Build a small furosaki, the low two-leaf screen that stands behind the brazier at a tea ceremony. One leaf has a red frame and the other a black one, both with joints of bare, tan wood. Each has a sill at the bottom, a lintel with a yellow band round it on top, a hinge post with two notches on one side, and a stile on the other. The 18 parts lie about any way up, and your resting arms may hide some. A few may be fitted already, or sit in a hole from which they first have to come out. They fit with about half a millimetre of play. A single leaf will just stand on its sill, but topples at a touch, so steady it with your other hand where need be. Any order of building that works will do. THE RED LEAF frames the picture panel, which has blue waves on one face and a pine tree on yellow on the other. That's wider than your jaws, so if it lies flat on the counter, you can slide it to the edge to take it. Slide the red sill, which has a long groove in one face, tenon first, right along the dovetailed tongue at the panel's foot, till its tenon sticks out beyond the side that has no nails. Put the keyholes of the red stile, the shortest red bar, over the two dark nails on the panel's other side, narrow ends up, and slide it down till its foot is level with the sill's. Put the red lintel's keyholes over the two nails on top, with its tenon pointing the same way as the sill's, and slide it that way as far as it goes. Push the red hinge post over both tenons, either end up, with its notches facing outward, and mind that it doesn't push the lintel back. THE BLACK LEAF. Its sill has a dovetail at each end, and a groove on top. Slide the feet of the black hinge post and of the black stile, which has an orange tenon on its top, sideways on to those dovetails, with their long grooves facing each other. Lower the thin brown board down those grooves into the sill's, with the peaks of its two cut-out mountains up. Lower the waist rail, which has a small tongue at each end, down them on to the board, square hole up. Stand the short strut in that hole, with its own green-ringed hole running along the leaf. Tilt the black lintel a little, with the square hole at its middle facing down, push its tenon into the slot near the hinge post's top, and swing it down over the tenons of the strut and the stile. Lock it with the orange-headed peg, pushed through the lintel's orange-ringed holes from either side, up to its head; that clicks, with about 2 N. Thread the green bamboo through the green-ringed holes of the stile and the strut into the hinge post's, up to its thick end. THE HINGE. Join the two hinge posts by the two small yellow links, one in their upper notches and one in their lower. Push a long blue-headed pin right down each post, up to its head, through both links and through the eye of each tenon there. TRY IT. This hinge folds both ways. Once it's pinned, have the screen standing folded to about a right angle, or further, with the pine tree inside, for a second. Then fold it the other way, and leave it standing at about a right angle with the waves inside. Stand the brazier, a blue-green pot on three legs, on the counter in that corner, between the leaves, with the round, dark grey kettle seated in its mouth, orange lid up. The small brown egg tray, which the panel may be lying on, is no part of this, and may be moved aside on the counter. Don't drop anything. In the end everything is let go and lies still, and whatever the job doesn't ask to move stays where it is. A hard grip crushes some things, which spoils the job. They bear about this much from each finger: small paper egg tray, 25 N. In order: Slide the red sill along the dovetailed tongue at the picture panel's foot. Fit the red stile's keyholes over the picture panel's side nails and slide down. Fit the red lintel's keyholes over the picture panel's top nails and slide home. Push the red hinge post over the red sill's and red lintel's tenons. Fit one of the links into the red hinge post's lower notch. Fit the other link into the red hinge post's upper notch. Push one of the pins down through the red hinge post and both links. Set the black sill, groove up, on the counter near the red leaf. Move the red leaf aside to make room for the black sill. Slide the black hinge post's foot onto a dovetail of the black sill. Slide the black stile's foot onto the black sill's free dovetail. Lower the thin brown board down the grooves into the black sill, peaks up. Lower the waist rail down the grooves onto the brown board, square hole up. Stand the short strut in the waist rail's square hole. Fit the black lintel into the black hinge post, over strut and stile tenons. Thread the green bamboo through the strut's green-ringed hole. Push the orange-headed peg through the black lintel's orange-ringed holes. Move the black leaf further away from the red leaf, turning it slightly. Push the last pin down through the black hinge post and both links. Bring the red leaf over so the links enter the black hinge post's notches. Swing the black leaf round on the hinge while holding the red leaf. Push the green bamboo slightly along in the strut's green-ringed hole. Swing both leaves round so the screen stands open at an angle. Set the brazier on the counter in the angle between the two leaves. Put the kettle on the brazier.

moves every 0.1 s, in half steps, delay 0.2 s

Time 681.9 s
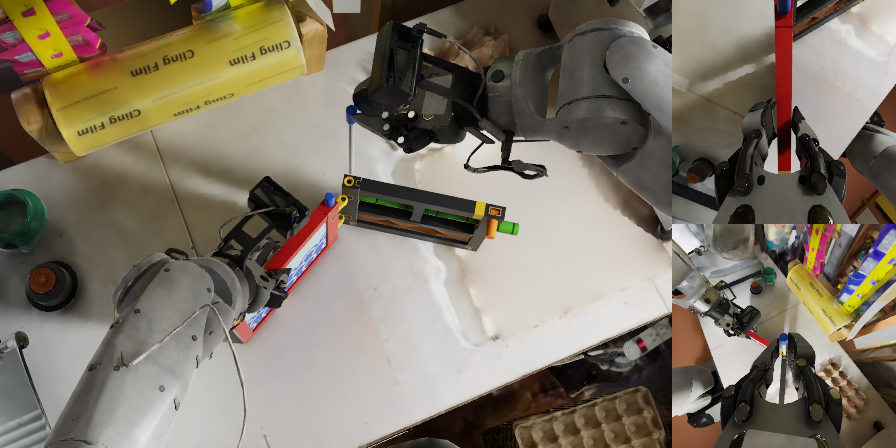C572 R509677341415550517518498598011e617652275 L485732313532586540577501436019e454631226

L503500505
hold
hold
hold
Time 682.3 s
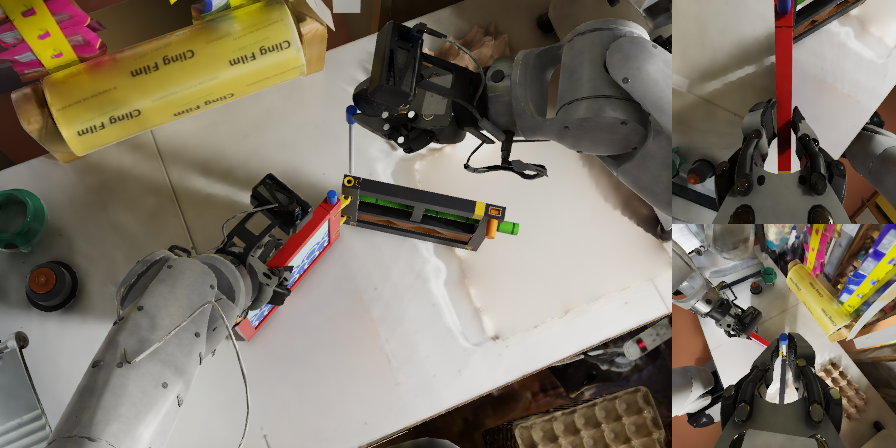C572 R509677341415550517518498598011e617652275 L485732314532586540577501436019e455631226

hold
L502500502
L505500505
L507500506
L507500506500498500490
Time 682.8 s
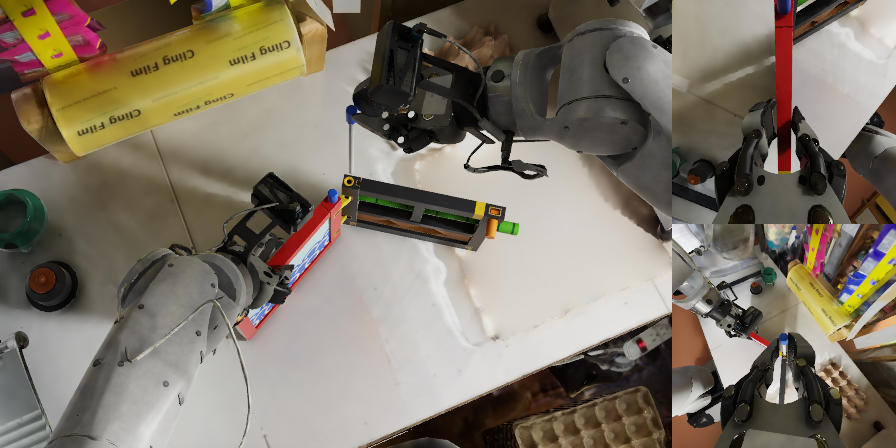C572 R509677341415550517518498598011e617652275 L486732315532586540577501436019e455631227

L505500503
L506500501
L507500497
L509500496
